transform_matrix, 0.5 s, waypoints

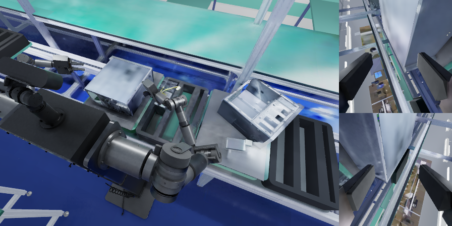R 491 -29 346, 52 77 -37, -1 43 90, 50. L 487 471 341, 53 -79 -31, 0 36 -93, 50. Camera -98 -430 1130, 49 19 -85, 37 -93 0
right matrix: -0.857 -0.006 0.516 0.491 0.463 0.431 0.774 -0.029 -0.227 0.902 -0.367 0.346; gripper: 0.050
left matrix: -0.851 0.003 0.525 0.487 -0.488 0.363 -0.794 0.471 -0.193 -0.932 -0.307 0.341; gripper: 0.050

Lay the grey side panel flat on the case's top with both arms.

done
